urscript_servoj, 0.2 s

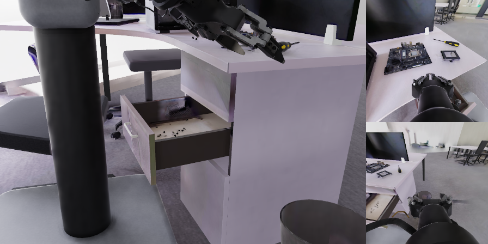R joints -125 68 71 137 30 -25 -25, 300 -329 59, 80 20 -57, 26 -97 2, 88. L joints 44 5 28 -134 -83 10 -23, 378 252 23, 64 -25 -73, -36 -93 1, 8. Camera 48 -789 150, 25 90 -37, 97 -26 1
servoj([-2.1740, 1.1875, 1.2333, 2.3838, 0.5154, -0.4439, -0.4417]) # right
rq_move(0) # right
servoj([0.7601, 0.0809, 0.4882, -2.3397, -1.4437, 0.1720, -0.4100]) # left
rq_move(232) # left

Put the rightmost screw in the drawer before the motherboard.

servoj([0.7717, 0.0471, 0.4984, -2.3196, -1.4195, 0.1609, -0.4280]) # left
rq_move(244) # left
